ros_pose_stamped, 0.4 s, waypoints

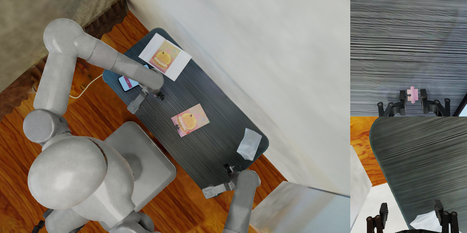R 377 -344 104, 0 0 -100, 23 97 0, 70. L 378 152 12, 0 0 -100, -12 99 0, 22. Camera 263 -116 1330, 8 9 -99, 75 -66 0
right_pose: {position: {x: 0.3766, y: -0.3444, z: 0.1042}, orientation: {x: -0.116, y: -0.993, z: -0.002, w: 0.001}}
right_gripper: {position: 0.0697}
left_pose: {position: {x: 0.3780, y: 0.1521, z: 0.0119}, orientation: {x: -0.062, y: 0.998, z: -0.001, w: 0.001}}
left_gripper: {position: 0.0221}

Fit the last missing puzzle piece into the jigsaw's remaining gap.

right_pose: {position: {x: 0.3767, y: -0.3440, z: 0.1040}, orientation: {x: -0.118, y: -0.993, z: 0.000, w: -0.002}}
right_gripper: {position: 0.0704}
left_pose: {position: {x: 0.3778, y: 0.1523, z: 0.0092}, orientation: {x: -0.065, y: 0.998, z: -0.003, w: -0.001}}
left_gripper: {position: 0.0127}
